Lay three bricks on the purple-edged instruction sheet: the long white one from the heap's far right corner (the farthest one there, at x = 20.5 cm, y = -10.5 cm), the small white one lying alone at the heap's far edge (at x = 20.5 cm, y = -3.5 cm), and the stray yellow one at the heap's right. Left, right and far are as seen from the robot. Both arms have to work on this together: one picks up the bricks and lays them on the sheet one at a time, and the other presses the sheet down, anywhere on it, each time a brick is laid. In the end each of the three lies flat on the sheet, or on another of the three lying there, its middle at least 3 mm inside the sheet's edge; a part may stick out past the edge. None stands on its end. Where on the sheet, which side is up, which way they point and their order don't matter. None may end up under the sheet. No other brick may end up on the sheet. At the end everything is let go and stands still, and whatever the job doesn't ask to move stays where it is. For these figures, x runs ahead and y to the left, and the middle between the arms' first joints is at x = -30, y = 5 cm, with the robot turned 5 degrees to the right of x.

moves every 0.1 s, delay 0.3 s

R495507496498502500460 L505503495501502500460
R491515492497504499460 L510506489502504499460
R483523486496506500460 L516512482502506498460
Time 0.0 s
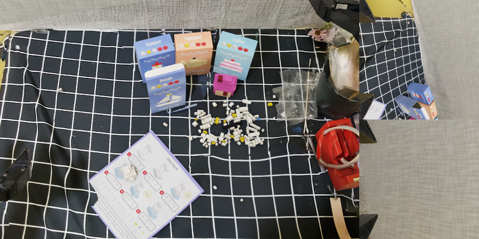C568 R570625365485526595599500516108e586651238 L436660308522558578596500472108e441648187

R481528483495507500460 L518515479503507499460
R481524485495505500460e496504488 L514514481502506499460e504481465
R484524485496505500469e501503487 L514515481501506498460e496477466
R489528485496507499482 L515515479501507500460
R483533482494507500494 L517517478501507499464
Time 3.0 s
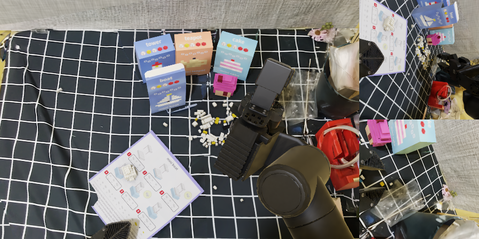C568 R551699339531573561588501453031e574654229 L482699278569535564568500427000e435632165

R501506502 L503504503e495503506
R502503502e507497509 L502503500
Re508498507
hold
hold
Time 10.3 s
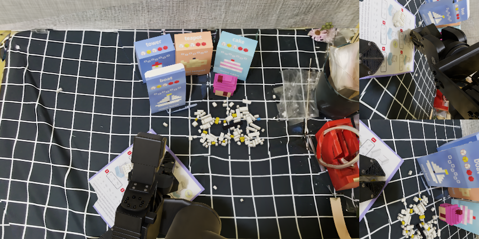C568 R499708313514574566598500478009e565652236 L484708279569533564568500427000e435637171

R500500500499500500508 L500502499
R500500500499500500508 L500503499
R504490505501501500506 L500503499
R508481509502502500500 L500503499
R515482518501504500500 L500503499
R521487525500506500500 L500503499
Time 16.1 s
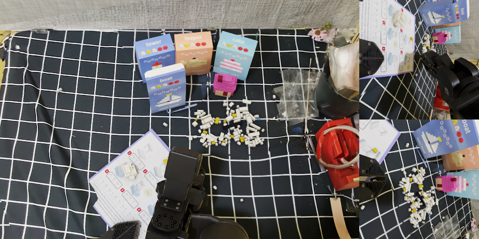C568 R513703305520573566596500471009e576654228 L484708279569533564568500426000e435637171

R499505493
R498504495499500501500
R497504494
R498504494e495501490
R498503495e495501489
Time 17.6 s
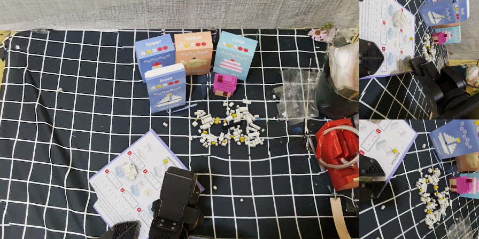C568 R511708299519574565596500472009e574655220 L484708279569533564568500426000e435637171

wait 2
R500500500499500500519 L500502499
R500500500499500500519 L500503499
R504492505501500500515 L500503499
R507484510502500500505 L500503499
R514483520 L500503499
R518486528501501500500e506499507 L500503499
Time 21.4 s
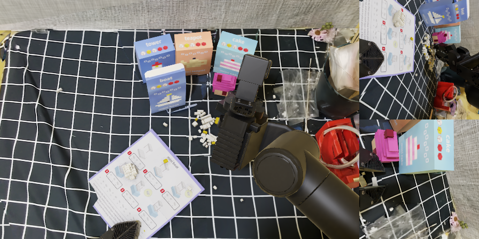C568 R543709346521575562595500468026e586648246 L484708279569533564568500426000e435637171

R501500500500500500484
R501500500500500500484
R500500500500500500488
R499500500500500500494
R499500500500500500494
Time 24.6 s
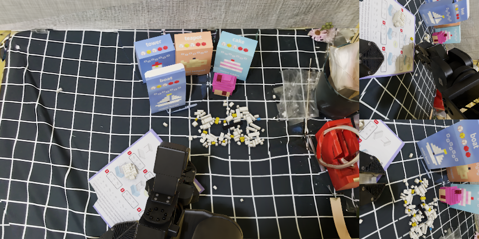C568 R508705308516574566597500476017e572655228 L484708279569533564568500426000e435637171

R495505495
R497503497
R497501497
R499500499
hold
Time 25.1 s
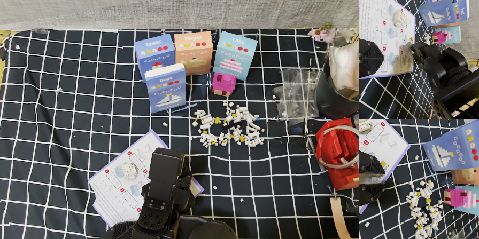C568 R506707306516574565597500476017e570655227 L484708279569533564568500426000e435637171

hold
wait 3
R500500500500500500516 L500502499
R500500500500500500516 L500503499
R500495501501499500513 L500503499
R499489502502499500505 L500503499
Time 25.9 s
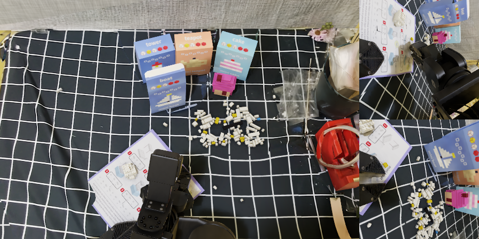C568 R505708306516574565597500477018e570655226 L484708279569533564568500426000e435637171

R500482504503498500500 L500503499
R499477505503497499500 L500503499
R500473506504497499500 L500493499
R498470507505497500500 L500483499
R499471507505496500500 L499472498
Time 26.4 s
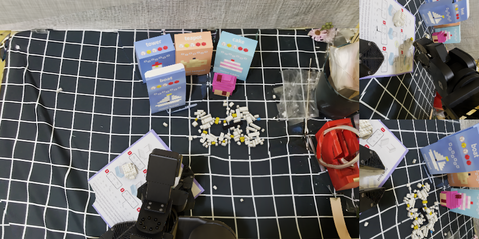C568 R505703306515573567598500479031e571655227 L484708279569533564568500426000e435637171

R499471506505496500500e502500498 L498464499
R500482504503498500500e499501495 L499475500
R500495501 L501488501
L502494503
L502494503
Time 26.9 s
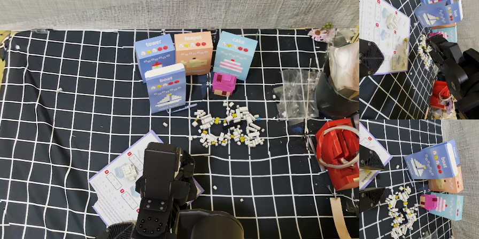C568 R504689309511567573599500485031e573654229 L483701278569535563568499427000e432632166

L502494503
L502493503
L501494503
L501497502
hold
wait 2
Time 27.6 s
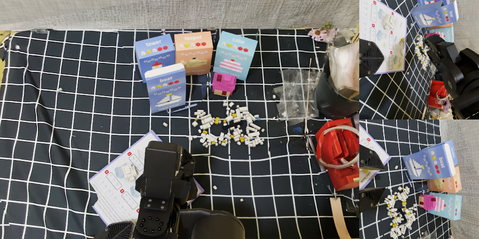C568 R505689309511567573599500485031e573655228 L483699278569534564568500427000e432631166

hold
hold
hold
hold
hold
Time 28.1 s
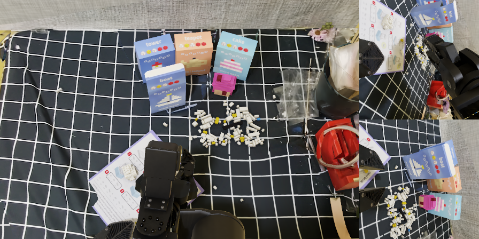C568 R505689309511567573599500485031e573655228 L483699278569534564568500427000e432632166

hold
hold
hold
hold
hold
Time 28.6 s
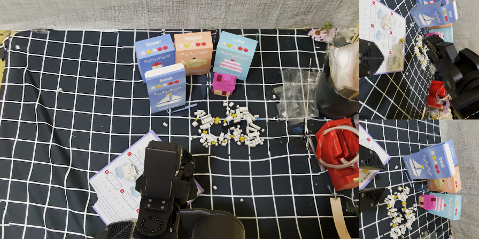C568 R505689309511567573599500485031e573655228 L483698278569534564568500427000e432632166

hold
hold
hold
hold
hold
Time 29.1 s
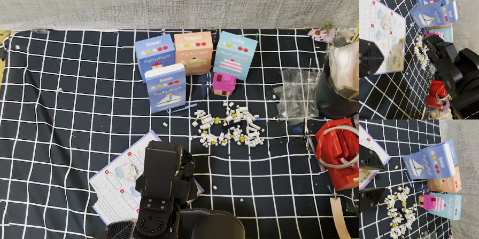C568 R505689309511567573599500485031e573655228 L483698278569534564568500427000e432632166

done
